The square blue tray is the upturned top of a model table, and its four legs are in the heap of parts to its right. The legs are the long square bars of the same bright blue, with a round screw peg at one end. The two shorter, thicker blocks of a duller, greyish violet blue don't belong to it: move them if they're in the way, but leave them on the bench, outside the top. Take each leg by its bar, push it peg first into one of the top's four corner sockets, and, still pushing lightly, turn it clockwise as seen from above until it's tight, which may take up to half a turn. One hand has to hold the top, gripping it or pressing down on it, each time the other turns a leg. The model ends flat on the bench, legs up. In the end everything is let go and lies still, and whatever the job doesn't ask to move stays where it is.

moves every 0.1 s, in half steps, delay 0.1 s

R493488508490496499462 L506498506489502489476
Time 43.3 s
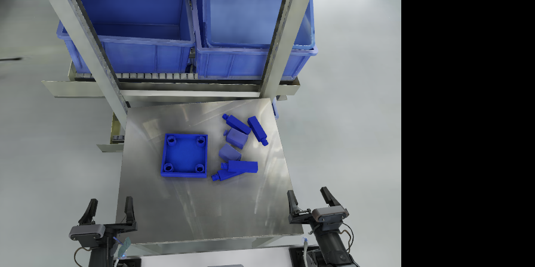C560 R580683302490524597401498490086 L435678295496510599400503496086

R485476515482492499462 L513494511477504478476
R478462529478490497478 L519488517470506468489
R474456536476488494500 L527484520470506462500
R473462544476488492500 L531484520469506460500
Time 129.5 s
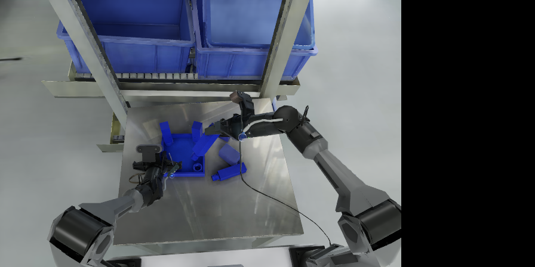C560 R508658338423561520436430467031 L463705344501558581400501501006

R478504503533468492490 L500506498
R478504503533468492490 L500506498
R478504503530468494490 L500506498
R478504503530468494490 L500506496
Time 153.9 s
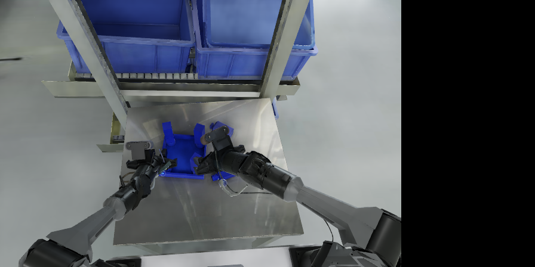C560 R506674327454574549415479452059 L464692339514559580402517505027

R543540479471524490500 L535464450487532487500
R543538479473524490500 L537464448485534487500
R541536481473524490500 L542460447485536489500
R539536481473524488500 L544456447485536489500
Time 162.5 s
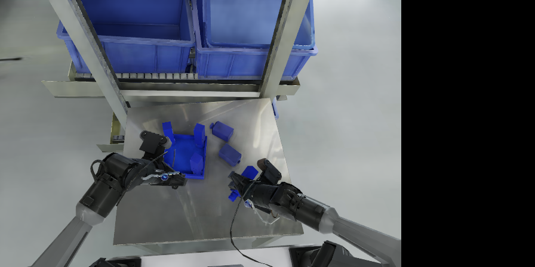C560 R528690304461584537430447548030 L478665310529590533409516538062

R469482490543462517490
R465482490543460517490
R458482491543460515490
R454482491543460515490
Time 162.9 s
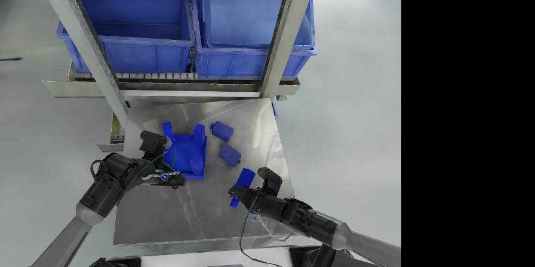C560 R528691300450575543426437523030 L478665310529590533409516538062

R450484491543460515490
R447484487541460515490
R441484486541460513490
R437486486543460511490
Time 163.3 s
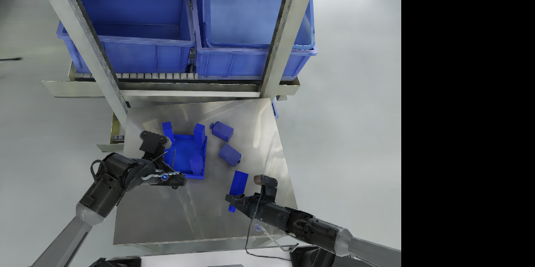C560 R524692297439565544425434495030 L478665310529590533409516538062

R434490494543464511490
R434492504545468511490
R429490509545468511490
R421488511547466513490
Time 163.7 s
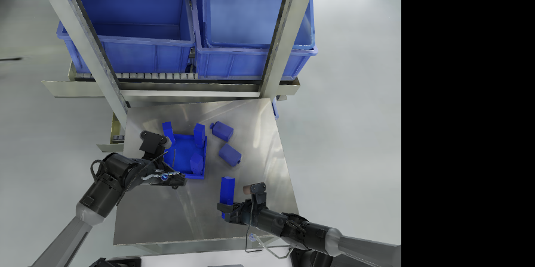C560 R517694294430558541429437467030 L478665310529590533409516538062

R413484512547468515490
R409480516549468517490
R400470526551472521490
R392460533552474525490
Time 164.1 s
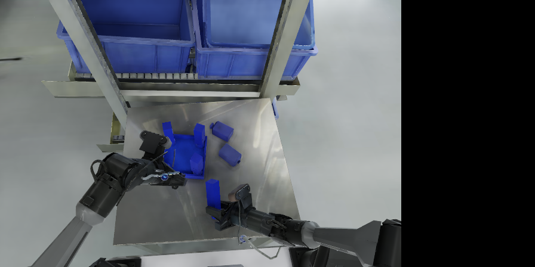C560 R507698295423551538437447443030 L478665310529590533409516538062

R389448541552478531490
R393440545550482535490
R415438539540488533490
R421430545538492535490
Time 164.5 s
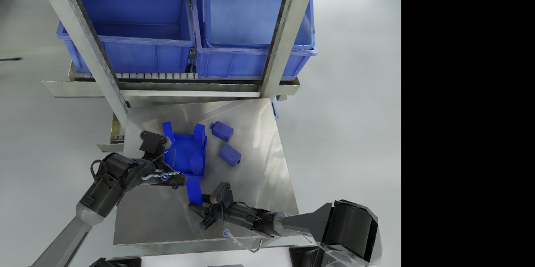C560 R493699299415539537448458425030 L478665310529590533409516538062

R423424551538494537490
R437426544532498534490
R452428535526498532490
R462432528522500531490
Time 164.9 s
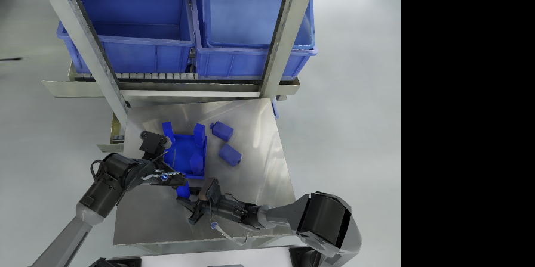C560 R484697304412529537454465418030 L478665310529590533409516538062

R468434524520500529490 L504514504
R477436521516500527490 L509528511
R483436517514502525490 L507524510
R483436515512502525490 L507528510
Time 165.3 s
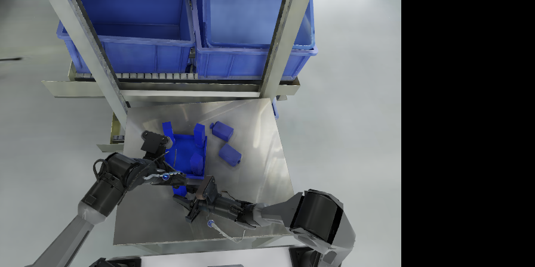C560 R482696306411526537456466417030 L479667311529590533409516538062

R483438515512502525490 L507528509
R483438515512502525490 L507528509
R487444513511502523490 L506522506
R493458510509502517490 L506518504
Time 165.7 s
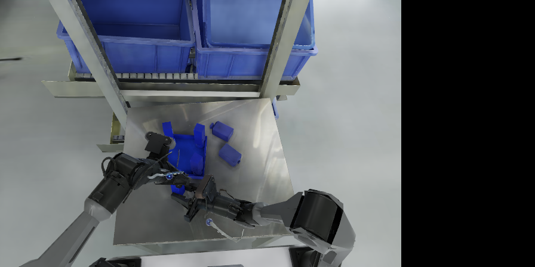C560 R480693306410521537457467416030 L480671312529590533409516538062

R498472506505502512490 L504518504
R500484504503500508490 L504520504
R500490502 L504520504
L504520504
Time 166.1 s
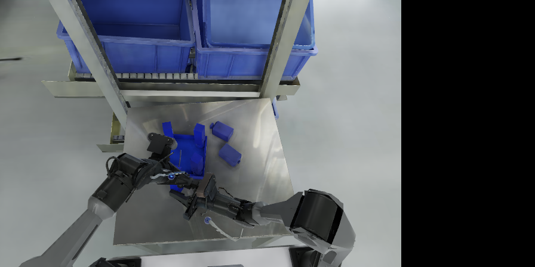C560 R480689308409514539459467415030 L481673313529590533409516538062

L504514502
L502510502
L500506500
L498504500
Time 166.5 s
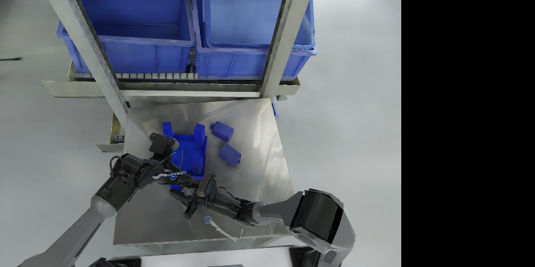C560 R480688308409513539459467415030 L481675313529590533409516538062

L498504498
L498504498
L500504500
hold
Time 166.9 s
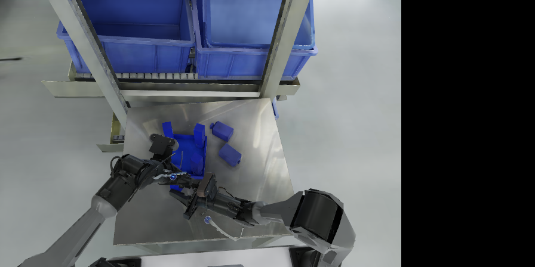C560 R480688308409513539459467415030 L481676313529590533409515538062

hold
hold
hold
L500498500500500500460
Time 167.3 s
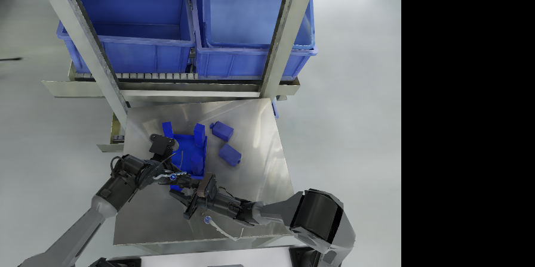C560 R480688308409514539459467415030 L481676313529590533409515538062

L500498500500500500460
L500498500500500500460
L496498500500500500470
L498498500500500500471
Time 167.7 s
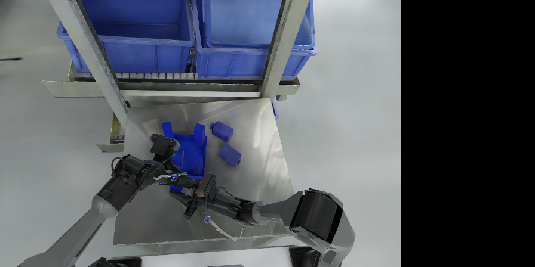C560 R479688308409514538459467415030 L482676313529590533409516539031

L498498500500500500471
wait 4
R500500500500502500521
R500500500500502500521
R500500500500500500516
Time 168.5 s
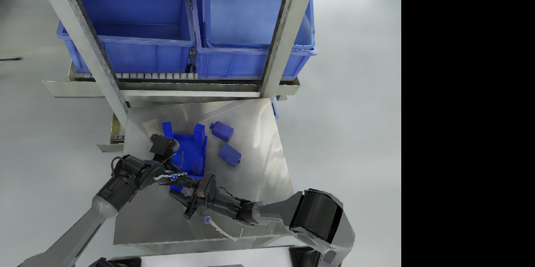C560 R479688308409513539459467415041 L482676313529590533409516538031

hold
hold
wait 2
R516500493
R531498486
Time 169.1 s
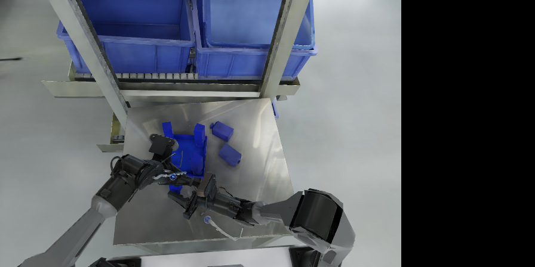C560 R480688308409513539459466415049 L481676313529590533409516538031

R545496487500502496500
R551494489502502496500
R554494501507504490500 L493480510506488500490
R558500508509506487500 L487458519512474503490
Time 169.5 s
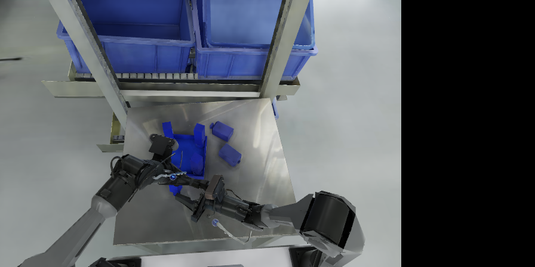C560 R486687306409515540458467416049 L481676313529590533409516537031

R559504518511508481500 L480448527516462503490
R561514524510508475500 L474446532518458503490
R558520530510508473500 L472456532516456503490
R556524532510508471500 L472464534516456503490
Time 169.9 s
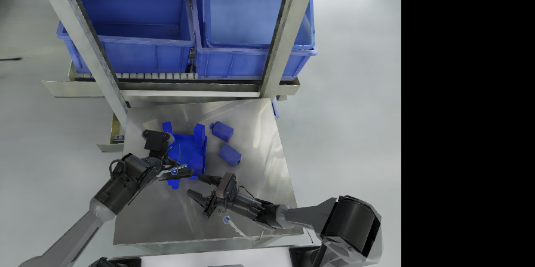C560 R496685309413519545452476416049 L479669317520587544403512521031

R548530533510508469500 L472472534516456505490
R542534535510508469500 L472480536518456507490
R527540540508506468500 L469492538517454509490
R517542543506504470500 L469504540515454511490
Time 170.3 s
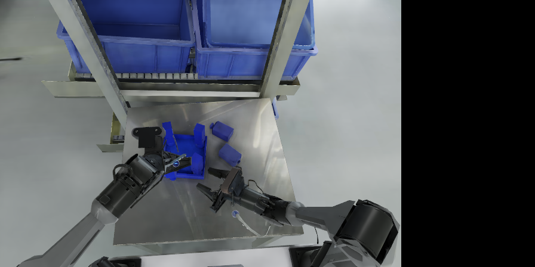C560 R503687314418527550445488417049 L475664321508584554401511498031

R497544548506500472500 L467514542517456513490
R483552551504498474500 L467518542517456517490
R486546535499498480500 L465526542519458519490
R495534518499500486500 L463534538519460523490
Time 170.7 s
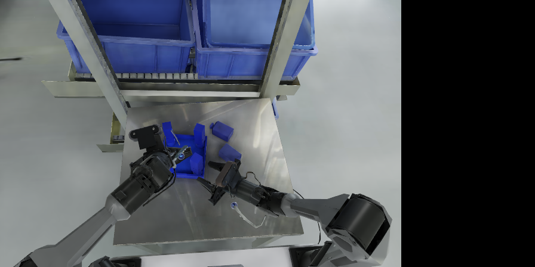C560 R502692321422535551445498417049 L472666325492580560404509474031

R501522508497500492500 L468524528515472521490
R504518506498502494500 L471526522511482521490
R504516506496502496500 L471524518511486521490
R504516504496502496500 L471526518509488521490
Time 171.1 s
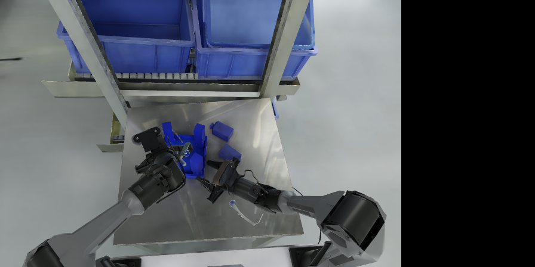C560 R502693322422537551445500416049 L471671328479576561409507460031

R502512504 L475516516509492519490
R502508504 L479512515507496518490
R502504502 L481510513507500516490
L481512511507500516490
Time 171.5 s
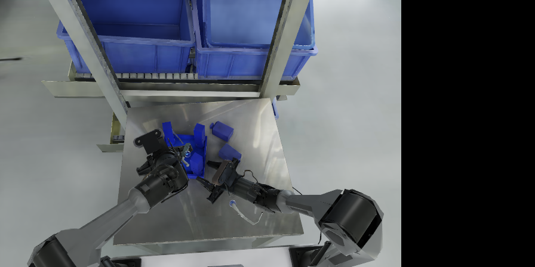C560 R502695323423539551445500417049 L469675329475575561410506456031

L481514511507500516490
L479514511507500516490
L479510511507500516490
L481504511505500516490
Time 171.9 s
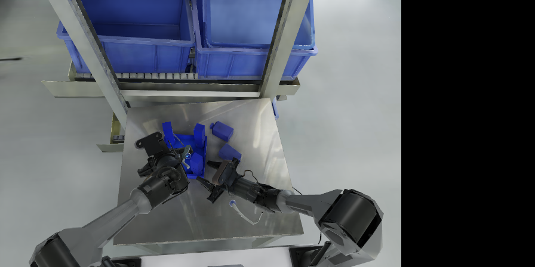C560 R502695323423539551445500417049 L469678329475575561411506456031

L481498511505500516490
L479496511505500516490
L479494509507500516490
L479494509507500516490
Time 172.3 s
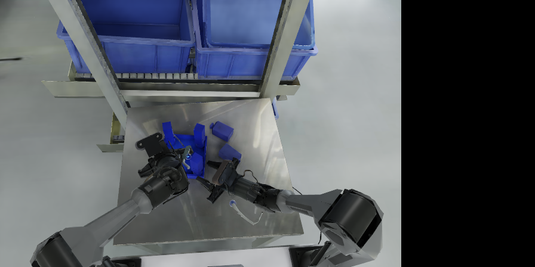C560 R502695323423539551445500417049 L469678330474575561410505456031

L483496509505502514490
L488496505503500510490
L490498503502500506490
L492498499
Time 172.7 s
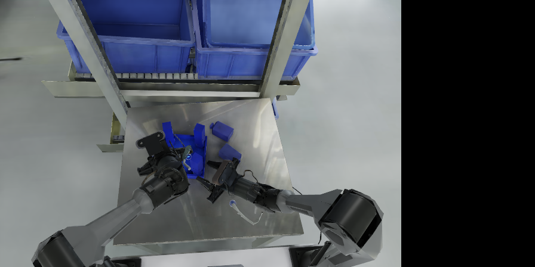C560 R502695323423539551445500417049 L468678331472572564410503457031

L494500498
L494500498
L496500500
hold
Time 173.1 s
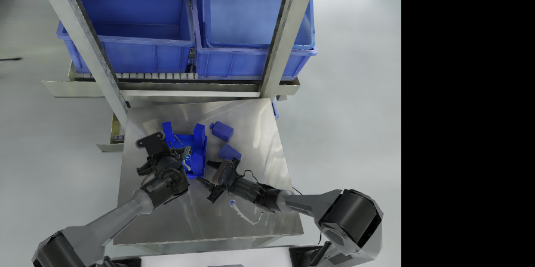C560 R502695323423539551445500417049 L468678331471572563410501457031

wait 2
R498508502493498490495 L500504496
R496514504485496479495 L501510492502498500490
R483512511487496481500 L500512494
R475504516495498488500 L502514496
R469502520500498494500 L504514500
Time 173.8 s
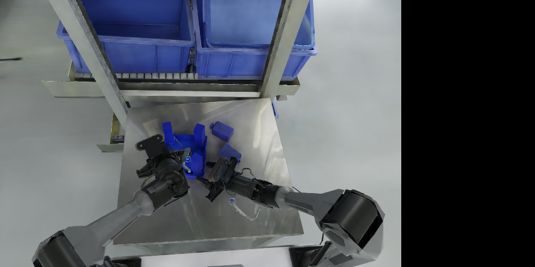C560 R501698324427549547445499416045 L467679330470571563410501456031

R463508520 L506518502
R473518512 L508520505
R482524507500498496500 L510522505
R498534498497498490500 L508524505
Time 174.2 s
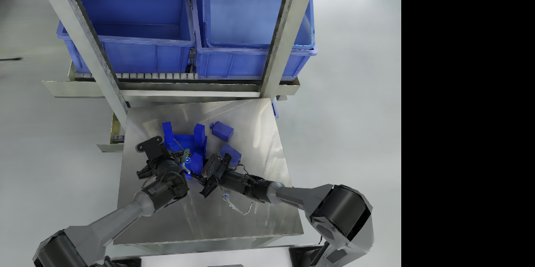C560 R497700327428551547445499416045 L467681330470570564410502456031

R507540492495500488500 L504524502
R513546487491500485500 L502522500
R517554483489500481500 L502516500
R523562481487500479500 L502512500
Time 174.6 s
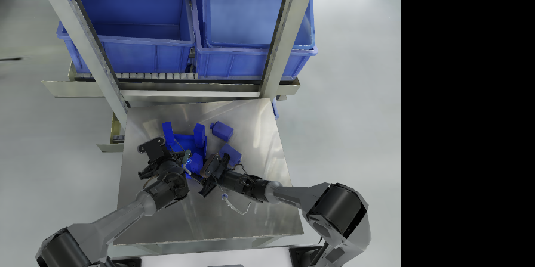C560 R497701328428550547445500416045 L467683331470570565410502456031

R525568480485500477500 L502512500
R527572478484500475500 L502512500
R532576476484500473500 L502512500
R534582476482502473500 L502510500
R536586474482502471500 L502510500
R540590473480502469500 L504510498
R540590473480502469500 L504510498
R538590472480502469500 L504510500
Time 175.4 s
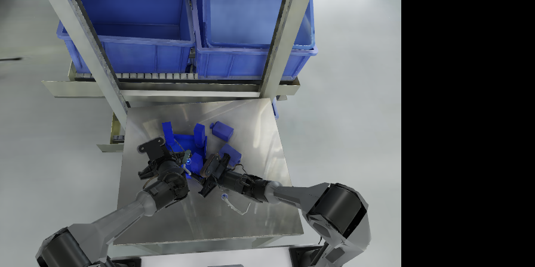C560 R497701328428551547445500416045 L467683331470570565410502456031

R538590472480500469500 L502510500
R538588472480500471500 L502510500
R538588472480502471500 L502510500
R538588472480502471500 L502510500
R540590473480502469500 L504510498
R540590473480500469500 L504510498
R540590473480502469500 L504510500
R538588472480502471500 L502510500
R538588472482502471481 L502522496
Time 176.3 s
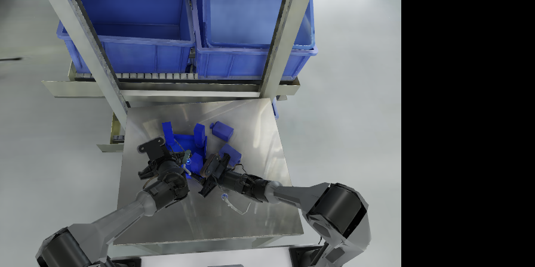C560 R497701328428551547445500416045 L467683331470570565410502456031

R538588472482502469481 L502534494
R540590473480502469491 L503546492
R542590473482500469500 L501554488
R542590473482500469500 L501558488492498497490
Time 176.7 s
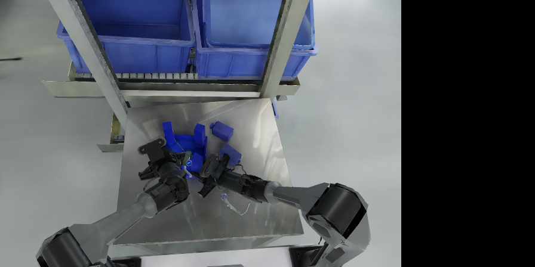C560 R496701328428551547445500417031 L467683331469568567410502457031

R542590475480500469500 L501556488490498497490
R542590475480500469506 L503552486490498497490
R542590475482500469500 L503548486488512497490
R542590475482502469500 L503548486488528499490
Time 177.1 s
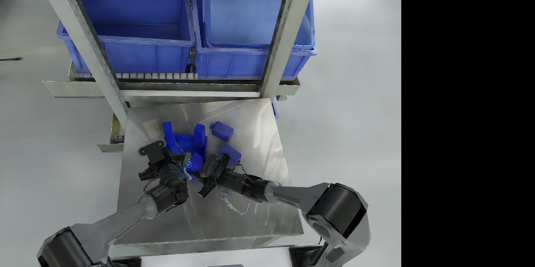C560 R496701328428551547445500416031 L467685331470566569409502458031

R542590473482502469500 L501548486488540499490
R542590473482500469500 L501544484488544499490
R542590473482500469500 L501540482488544499490
R542590473482500469500 L499538484488544499490
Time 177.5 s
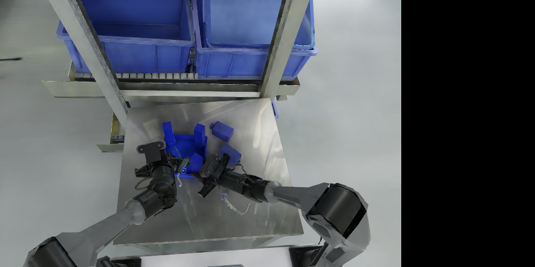C560 R496701328428551547445500416031 L468686332486566574402501480031

R542590475482502469500 L499534484488544499490
R542590475482502469500 L501532484488544499490
R542590473482500469500 L503528484488542499490
R542590473482500469500 L503526484490538501490
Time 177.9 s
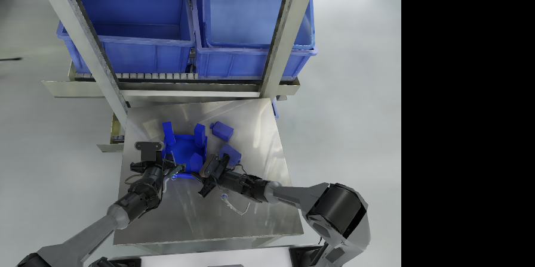C560 R496701328428551547445500416031 L469686332506567574400501507031

R542590473482500469500 L501524486492532501490
R542590475482502469500 L503522486492526499490
R542590473482502469500 L503520486492522499490
R542590473482500469500 L501520486494520502490
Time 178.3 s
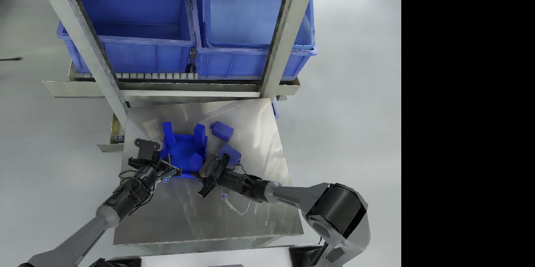C560 R496701328428551547445500417031 L469686332519567571403501525031

R542590473482500469500 L499522486492518501490
R542590473482500469500 L499520486492516501490
R542590473482500469500 L499520486494516502490
R542590473482500469500 L501520486492516501490
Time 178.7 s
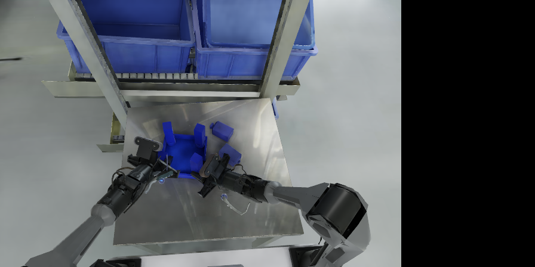C560 R496701328428551547445500417031 L469686332526568569406500535031

R542590475482500469500 L501522486492518501490
R542590475482500469500 L501522484492522501490
R542590473482502469500 L503522484492528501490
R542590475482502469500 L503520486492532501490
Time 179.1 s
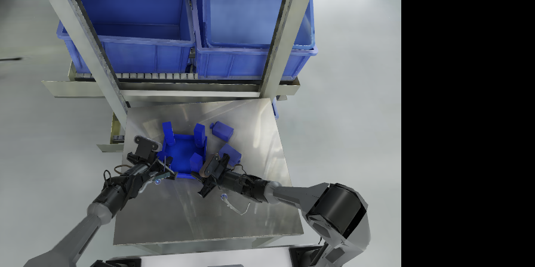C560 R496701327428551547445500416031 L469686331532568566410500544031

R542590475482500469500 L505520486494540502490
R544590475482500469500 L507520488494544502490
R544590475482502469500 L507520488496550502490
R544590477480502469500 L507518490496550500490
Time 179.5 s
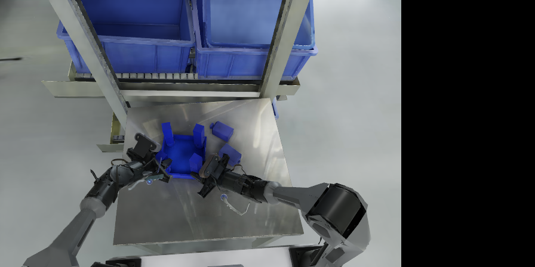C560 R496701327428551547445500416031 L470686331544569557420500561031

R544590477482502469500 L507518490496552500490
R546590477482502469500 L505518492498552500490
R546590477482502469500 L505518492498552500490
R500500500500500500500 L500500500500500500490
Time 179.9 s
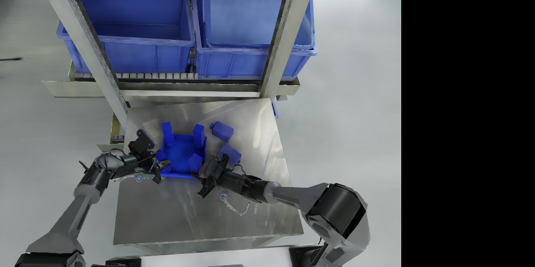C560 R495701327428551547445499416031 L470686330556570544438500579031

R500500500 L500500500500500500490
R504510498
R504510498 L504502500
R506510498
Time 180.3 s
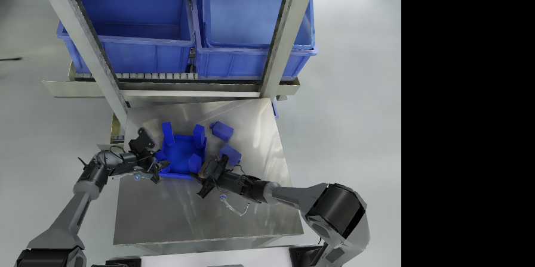C560 R495701327427550547446499416031 L469686330556572542441499581031

R520536493493500488500 L506508498501490492490
R535562488487502479500 L508514497501480490490
R545580483484502473500 L510518497499474488490
R551592481482504469500 L510522497497472488490
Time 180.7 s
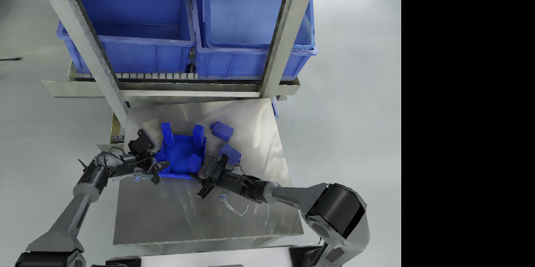C560 R495701327427550546446500416031 L469686330554572544439498579031

R553596479480504469500 L510520501497472488490
R555598480478504467500 L510522501495474488490
R555598480478506467500 L510522501493478488490
R553598479476506466500 L510522501493484488490
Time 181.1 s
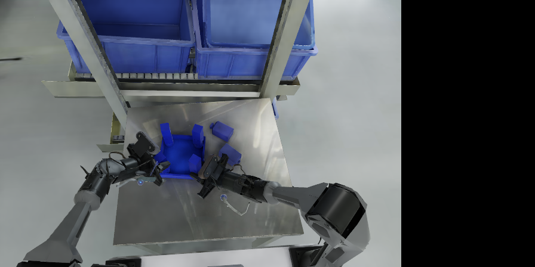C560 R495700327427550546447501415031 L469686329551570550433497574031

R553596479478506469500 L510522501493500488490
R554596477478506469500 L510522499493516490490
R555592486478508469500 L517524485491530491490
R557590492480510471500 L522524477492538493490
